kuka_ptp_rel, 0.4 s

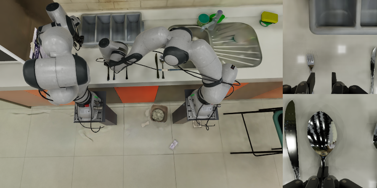R joints 54 50 17 -87 -17 134 77, 267 234 18, 0 -1 -100, -1 -100 1, 6. L joints 39 -30 -34 -157 -21 130 21, 361 459 203, -1 0 -100, 1 -100 0, 32. Camera -291 13 1241, 26 1 -96, -2 -100 -1

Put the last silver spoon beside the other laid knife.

R: PTP_REL {A1 0.08, A2 -0.06, A3 -0.03, A4 0.15, A5 0.02, A6 -0.28, A7 0.01}
R: GRIP(21.9)
L: PTP_REL {A1 0.00, A2 0.05, A3 0.00, A4 0.04, A5 0.04, A6 -0.04, A7 0.00}
